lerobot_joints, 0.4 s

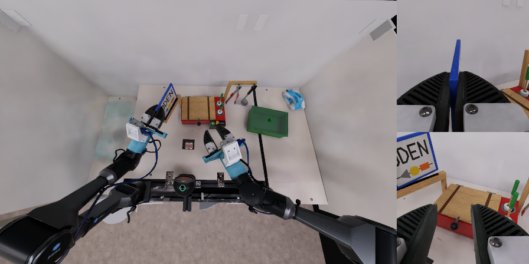R joints 67 57 -27 86 -41 -71, 254 -78 228, 87 41 -28, 43 -90 1, 35. L joints -17 76 -17 10 -59 -5, 350 149 230, 91 -41 8, -41 -91 -1, 7. Camera 115 -16 691, 28 -1 -96, 2 -100 1
{"right_j1.pos": 67.1, "right_j2.pos": 56.7, "right_j3.pos": -27.4, "right_j4.pos": 85.9, "right_j5.pos": -41.2, "right_j6.pos": -70.8, "right_grip.pos": 38, "left_j1.pos": -17.3, "left_j2.pos": 75.9, "left_j3.pos": -17.2, "left_j4.pos": 9.6, "left_j5.pos": -58.7, "left_j6.pos": -4.6, "left_grip.pos": 7}

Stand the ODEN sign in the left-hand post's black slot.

{"right_j1.pos": 67.1, "right_j2.pos": 56.7, "right_j3.pos": -27.4, "right_j4.pos": 85.9, "right_j5.pos": -41.2, "right_j6.pos": -70.8, "right_grip.pos": 37, "left_j1.pos": -16.9, "left_j2.pos": 76.5, "left_j3.pos": -15.2, "left_j4.pos": 9.9, "left_j5.pos": -61.6, "left_j6.pos": -4.6, "left_grip.pos": 0}
